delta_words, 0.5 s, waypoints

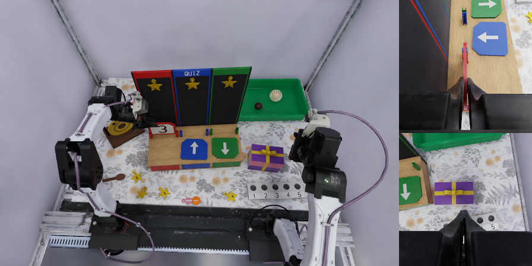R 325 696 362, 11 57 81, 99 0 -14, 0. L -176 804 519, 93 36 7, 5 7 -100, 5. Camera 999, 0 86 51, 100 -1 0

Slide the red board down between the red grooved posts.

L down 23 away 2 tipnear 2 tipright 1 close 5
